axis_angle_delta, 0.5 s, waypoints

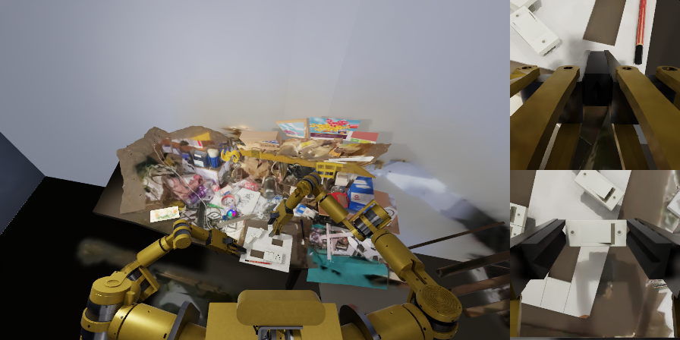R 475 -44 69, -1 31 -95, 100 6 1, 55. L 377 96 21, 2 -67 -74, -100 -3 0, 0. Camera -103 50 1198, 66 -1 -75, 0 -100 1

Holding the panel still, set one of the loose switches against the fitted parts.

right position: -6.7 3.6 -0.8; rotation: -0.11 0.00 -0.99 10.2; gripper: 4.9
left position: 0.0 0.0 0.0
